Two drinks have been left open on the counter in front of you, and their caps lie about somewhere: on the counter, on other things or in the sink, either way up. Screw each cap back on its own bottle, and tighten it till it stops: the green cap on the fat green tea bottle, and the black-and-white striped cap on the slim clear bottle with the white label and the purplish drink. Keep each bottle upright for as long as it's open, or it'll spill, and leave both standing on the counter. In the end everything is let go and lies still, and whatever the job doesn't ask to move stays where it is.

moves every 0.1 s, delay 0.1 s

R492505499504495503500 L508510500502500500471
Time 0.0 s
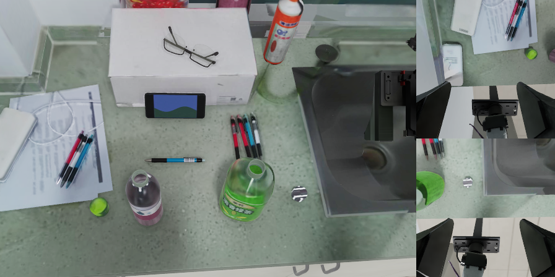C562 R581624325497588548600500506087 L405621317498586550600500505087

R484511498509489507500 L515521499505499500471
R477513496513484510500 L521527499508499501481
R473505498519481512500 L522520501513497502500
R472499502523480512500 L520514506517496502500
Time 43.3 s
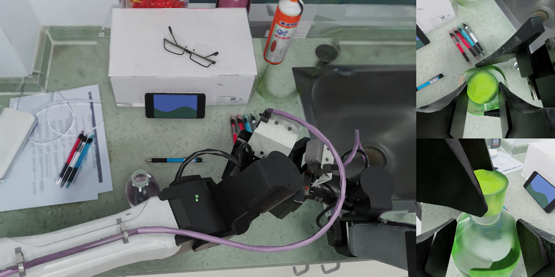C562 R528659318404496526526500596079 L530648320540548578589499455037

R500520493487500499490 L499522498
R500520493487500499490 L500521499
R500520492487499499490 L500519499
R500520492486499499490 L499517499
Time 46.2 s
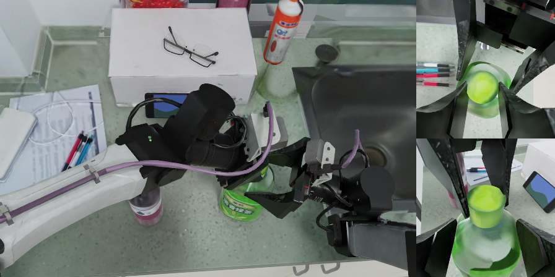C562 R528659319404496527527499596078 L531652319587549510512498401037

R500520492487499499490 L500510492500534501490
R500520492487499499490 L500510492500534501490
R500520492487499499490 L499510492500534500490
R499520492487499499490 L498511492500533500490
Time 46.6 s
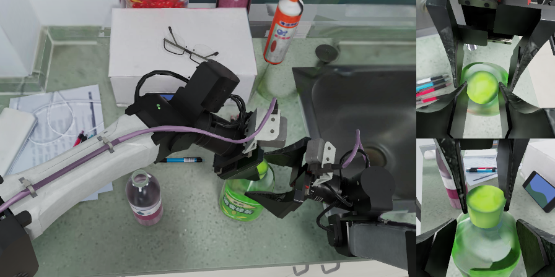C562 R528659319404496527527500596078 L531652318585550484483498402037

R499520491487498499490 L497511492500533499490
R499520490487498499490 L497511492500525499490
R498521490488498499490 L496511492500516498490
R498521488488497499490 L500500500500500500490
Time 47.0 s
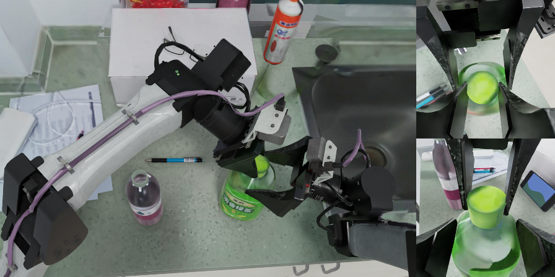C562 R528659320404496529529501596078 L531652319578551464460497409037

R498521489488497499490 L500500500500500500490
R498521489488497499490
R498521489487497499490
R498521489488497499490 L500500500500500500522
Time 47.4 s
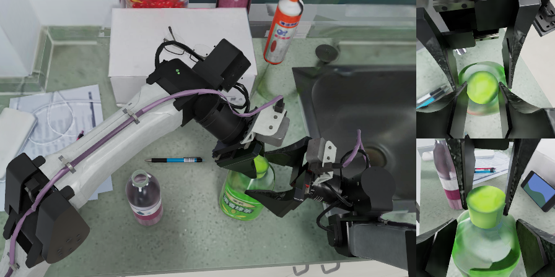C562 R528659319404496529529500596077 L531652318578551463458498409037

R499521489487497499490 L500500501500500500522
R499521489487497499490 L500500501500500500520
R499521490487498499490
R499521491487498499490 L500499501500492500500
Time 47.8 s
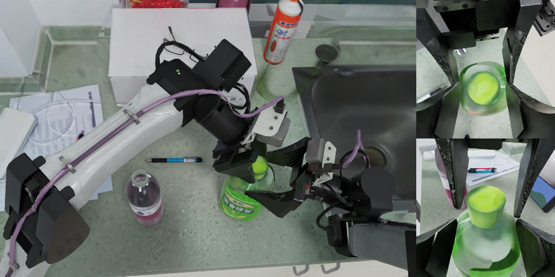C562 R528659319404496528528500596077 L531652318578551463458498409058

R499521491487498499490 L500500502500484500500
R499521491487498499490 L501495503502477499500
R499521491487498499490 L505482507504473497500
R499521491487498499490 L505482508503471497500
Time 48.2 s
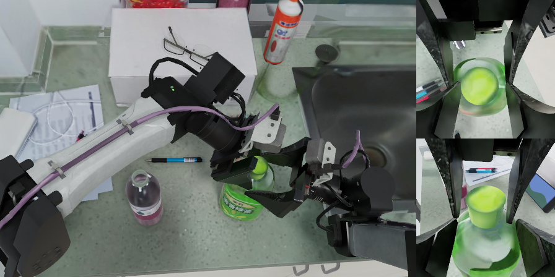C562 R528659319404496527527500596077 L530656317580552470467495406058

R500521491487498499490 L504482509501470497500
R500521491486498499490 L503482509501469497500
R500521491486498499490 L502482509501468497500
R499521491486498499490 L500482509501468497500
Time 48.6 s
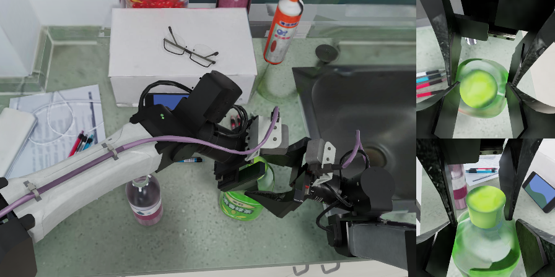C562 R528659319404496527527499596077 L531656318584554494495497400058

R499521491486498499490 L501482509502468496500
R499521491486498499490 L502482508502469496500
R500521491486499499490 L502481508503469495500
R500521492486499499490 L503480507504469494500
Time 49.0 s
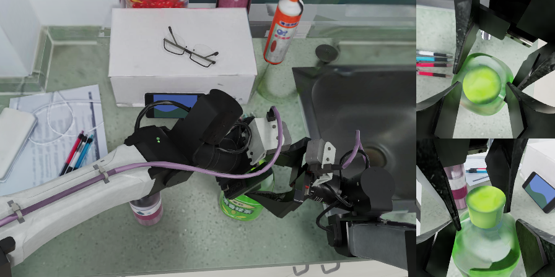C562 R528659319404496527527499596077 L530657319580557518525497403058

R500521492486499499490 L503479506504470494500
R500521492486499499490 L504479506504470493500
R500521492486499499490 L505479506504470493500
R500521492486499499490 L505480506505470492500
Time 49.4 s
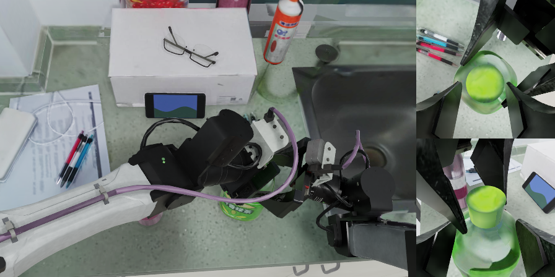C562 R528659319404496527527499596077 L529657320570558541551499414058

R500521492486499499490 L504481506505470492500
R500521492486499499490 L504481505504470492500
R500521492486499499490 L505482505504470492500
R500521492486499499490 L505483505503470493500
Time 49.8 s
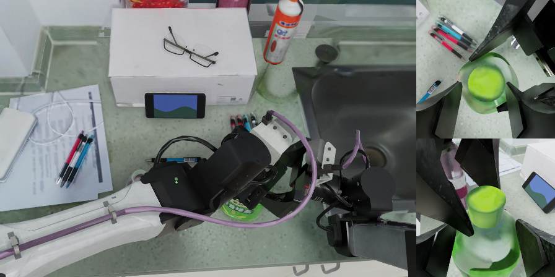C562 R528659319404496527527499596077 L528656320556556561572502431057

R500521492486499499490 L506485506503470493500
R499521492486499499490 L504487506503478494500
R500521492486499499490 L502490506502485495500
R500521492486499499490 L500493505502491496500
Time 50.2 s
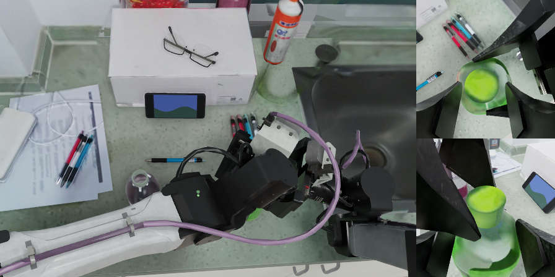C562 R528659319404496527527499596077 L530653320542554573586501449057

R499521492486499499490 L502493506502494496500
R499521492486499499490 L502492506502496497500
R500521492486499499490 L503492505503497497500
R500521492486499499490 L503492505503498497500
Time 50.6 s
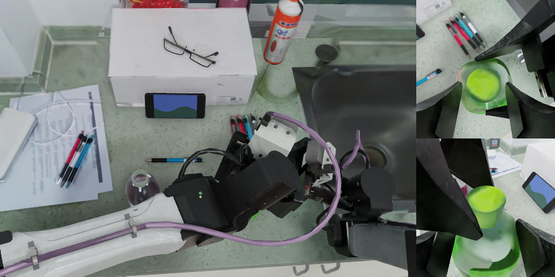C562 R528659319404496527527499596077 L529654320540554574588500453057

R499521492486499499490 L502492504502498498500
R499521492486499499490 L503492504502499497500
R500521492486499499490 L503493503502499498500
R500521492486499499490 L501495502
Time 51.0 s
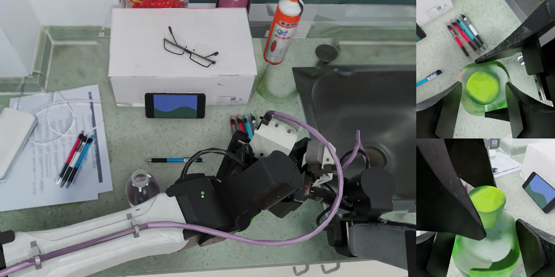C562 R528659319404496527527499596077 L530653321539553575589500454057

R499521492486499499490 L501495502
R499521492486499499490 L502496501
R500521492486499499490 L502496501
R500521492486499499490 L502496501
R500521492486499499490 L502496501
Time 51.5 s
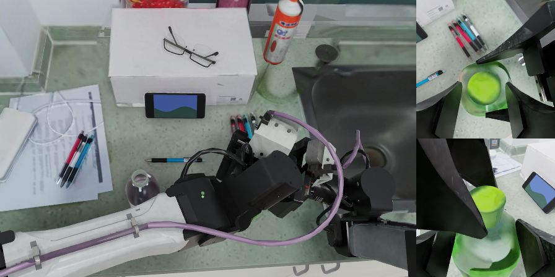C562 R528659319404496527527499596077 L530653321538553576589500455057

R499521492486499499490 L502497501
R500521492486499499490
R500521492486499499490
R500521492486499499490
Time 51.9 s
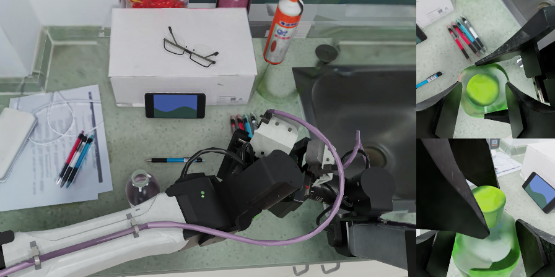C562 R528659319404496527527499596077 L530652321539552576589499455057

R499521492486499499490
R499521492486499499490 L499500500500500500460
R500521492486499499490 L499500500500500500460
R500521492486499499490 L499500500500500500460
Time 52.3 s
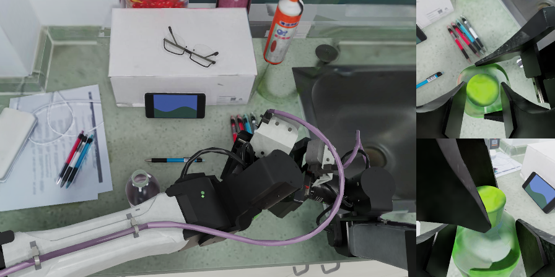C562 R528659319404496527527499596077 L530652321539551576589499455041

R500521492486499499490 L499501500500500500464
R500521492486499499490 L499501500500500500464
R499521492486499499490 L499501500500500500464
R500521492486499499490 L500501499500509500490
R500521492486499499490 L500501499500517500490
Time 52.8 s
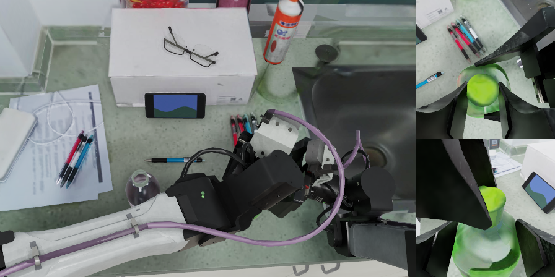C562 R528659319404496527527499596077 L530652321539551576589499455037

R500521492486499499490 L502501497499525500490
R499521491486499499490 L500500500500500500490
R499521491486498499490 L500500500500500500490
R499521490486498499490
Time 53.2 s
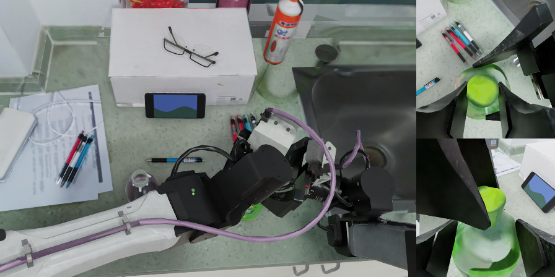C562 R528659319404495528528499596077 L531652322546550573585498448037

R499521491486498499490 L498500502
R499521490486498499490
R499521491486498499490 L499501501500505500490
R499521491486498499490 L500501500500512500490
R499521490486498499490 L500502499500512500490
R499521491486498499490 L500501499500511500490
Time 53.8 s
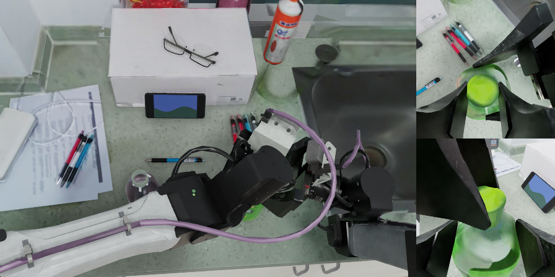C562 R528659319404495528528499596076 L531652322547550573585499447037

R499521490486498499490 L500501499500509500490
R499521490486498499490 L500502499499508500490
R499521490486498499490 L499502499499507500490
R499521490486498499490 L499502499499507500490
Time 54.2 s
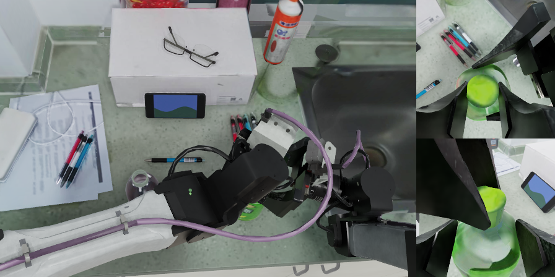C562 R528659319404495528528499596076 L531652322549549572583499445037

R499521490486498499490 L499502498499507500490
R499521490486498499490 L499502498499507500490
R499517492489498499490 L499501499499506501490
R499514493491498499490 L499501499499504501490
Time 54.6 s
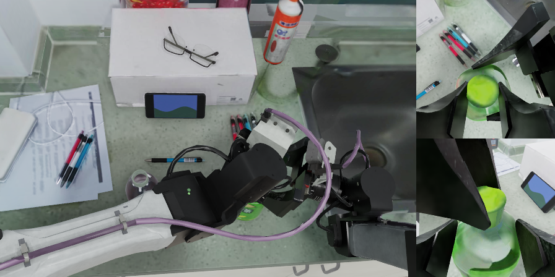C562 R528659319404495528528499596076 L531652322550549571582498443037

R499511494493498499490
R499508495495498499490 L499500499
R499506496497499499490 L499500500499499501490
R499503498499499499490
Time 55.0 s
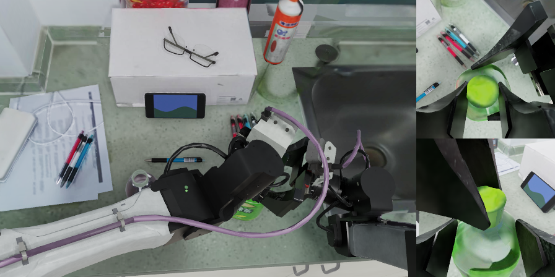C562 R528659319404495528528499596076 L531652322552549570581498441037

R499501499500499500490 L498499500
R499501499500499500514 L498499500499497501521
R499502498499499499511 L498499500499498501521
R499502498499499499509 L498499500499498501520
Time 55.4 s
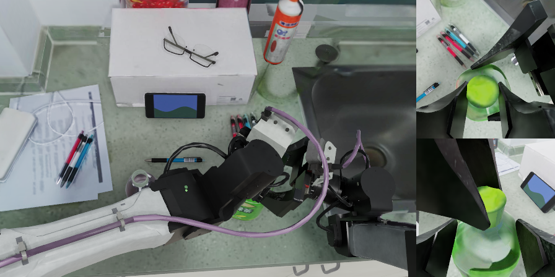C562 R528659319404496528528500596081 L531652322552549569580498441046

hold
R499498499 L501498499
R499498499 L502497499
R499498499 L502498499
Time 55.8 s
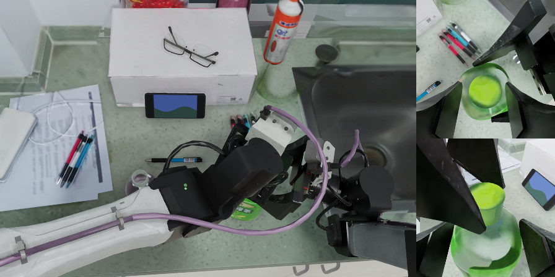C562 R528660319404496528528501596086 L530652322551551569581499441057

R499497499
R499497499
R499497499
R499498499
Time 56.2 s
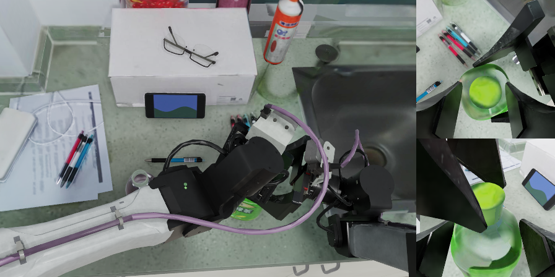C562 R528660319404497528528501596086 L530651322552551569581498441057

R499498499
R499498500
R499498500
R499498499
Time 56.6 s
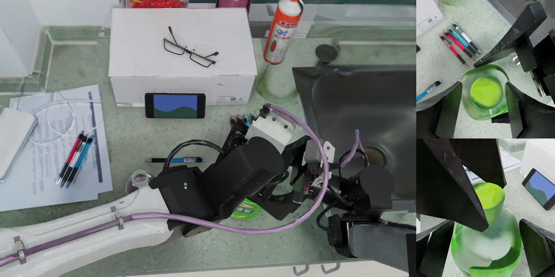C562 R528660319404497528528501596086 L530651322551550570581498442057

R499498499
R500498500
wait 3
R513492497501503500500 L499489497
R526486493501506500500 L497478494
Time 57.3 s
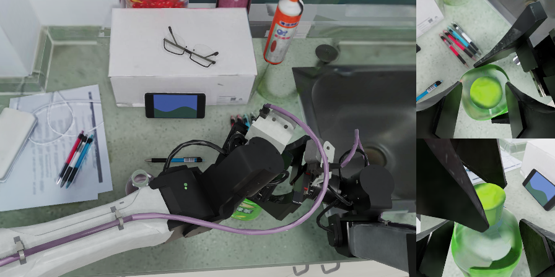C562 R528659319404497527527500596086 L530651322551550570582498442057

R528486493500506501500 L496476494
R532494493495509500500 L485474492501502499500
R532501492490511500500 L474472490501503498500
R529503493490513498466 L460471489502507495531
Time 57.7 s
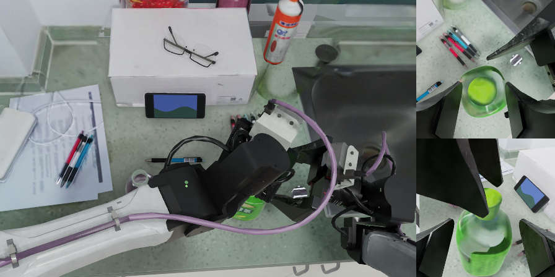C562 R536652317405496531531493595086 L530647321551550570581498442057

R523508495489513497466 L452472488502511493530
R517518499486512497478 L450477492503513492519
R519522504485513497500 L457478495505515490500
R520522507486514496500 L463480492505518490500
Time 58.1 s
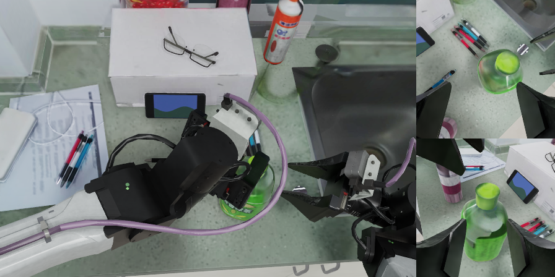C562 R541650313408500539539493592052 L515642319555549568579495439087

R521522508487515494500 L464480490506519489500
R518520508490513495500 L475479490506517490500
R520522509490513494500 L475478488506517490500
R522524509490513493500 L474479486506518491500
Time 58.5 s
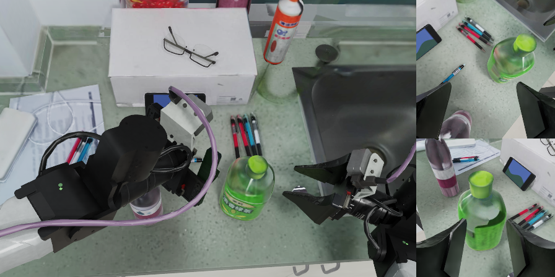C562 R545652313411506545545498589052 L501639319564545562572490432087

R525523511491513492500 L464482485506519491500
R522521510492511493500 L472483485506516492500
R522526509491510492500 L473487481506518493500
R522528509491510492500 L473493477505519493500
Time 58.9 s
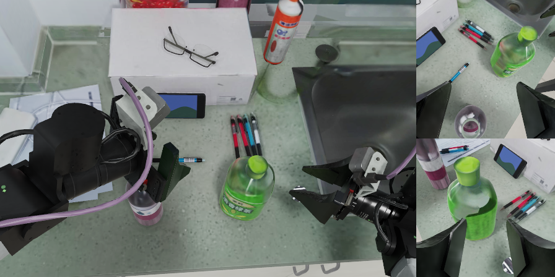C562 R549655315415513551552500586052 L490635318572539557566487426087

R524529510490511491500 L464498477505519494500
R521524508492509492500 L472497478505517495500
R520525508492509491500 L477503475506519494500
R520526509491509490500 L476514472505521494500
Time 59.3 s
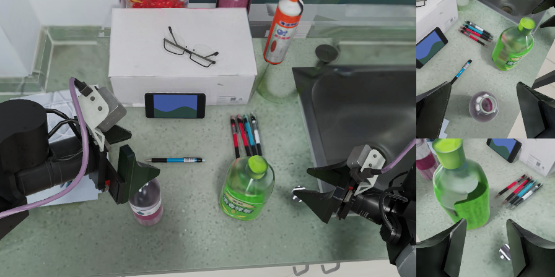C562 R553661317419521555556502583052 L479634316579533552559486420087

R521530510490510490500 L469523473505522494500
R518524508492508491500 L481511477507519494500
R516523508492508491500 L490512477510521493500
R515523508492509490500 L493518478512521492500
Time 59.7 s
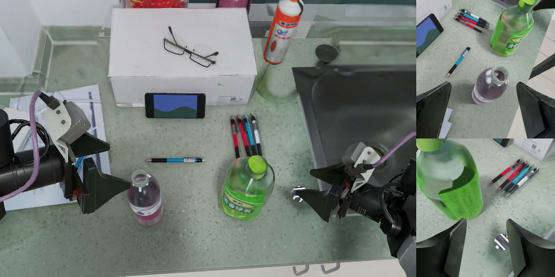C562 R557667319423529557560503580052 L468642314584531544551482416087

R515525509491509490500 L488528480513521491500
R513522507492508492500 L492519484513517493500
R512521508492508492500 L498519487514518493500
R511520509493508491500 L502524489514518493500
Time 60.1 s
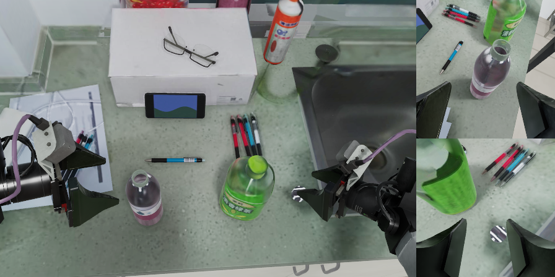C562 R559671320428537559564503576052 L464651311590525535540483410087

R511521509493508491500 L500537490513517493500
R511519508494508492500 L500529490512514494500
R512519508494508493500 L502525492514513494500
R511520508493508493500 L504524494516513494500
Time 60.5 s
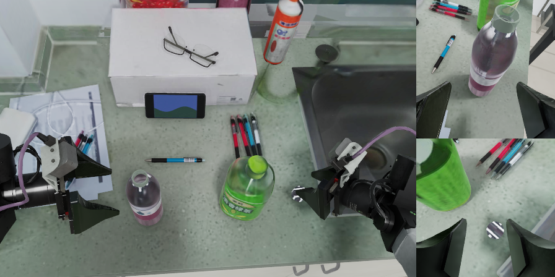C562 R559675322433544560567501574052 L464663310594521527530484406087

R510521507492508492500 L505532494514513494500
R510519506493508493500 L503526492513512494500
R510516507495507493500 L503518494515511495500
R511515507495507494500 L503512494515510495500
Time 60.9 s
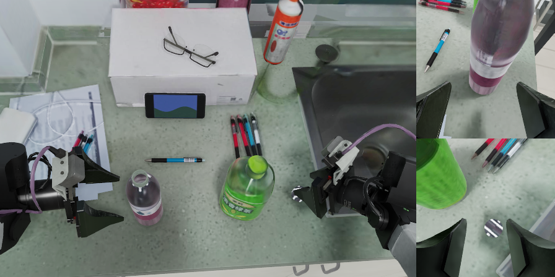C562 R560678323437550559569501572052 L465675311596517521523486404087

R510515506495507494500 L503513493513509495500
R509513505496506495500 L503512490510509495500
R509512505497506495500 L503508489510508496500
R509511505497506496500 L503504488509508496500
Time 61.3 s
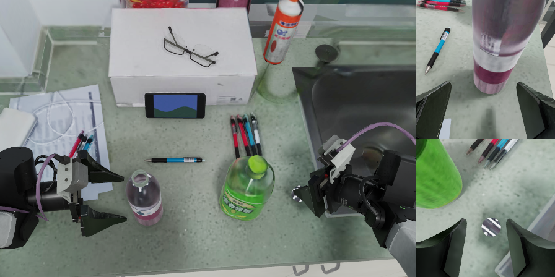C562 R560680324440553559570501571052 L465681312597514519520492402087

R509512504496505496500 L503504487508508496500
R508512503496505496500 L503505486506508497500
R508512503496505496500 L503505485505508497500
R508511503497505496500 L502505485504507497500
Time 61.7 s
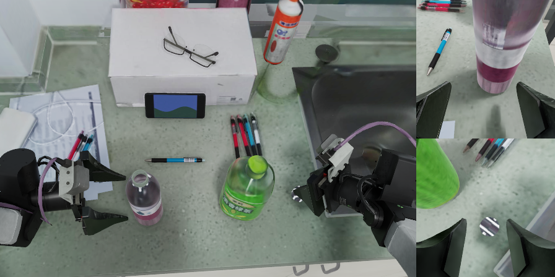C562 R560681324441555560571500570052 L466684314598512518518497402087

R508510503497505497500 L502504485504507497500
R508510503497505497500 L502501485504507497500
R508510502497504498500 L502498485503506497500
R507510502497504498500 L501498484503506497500
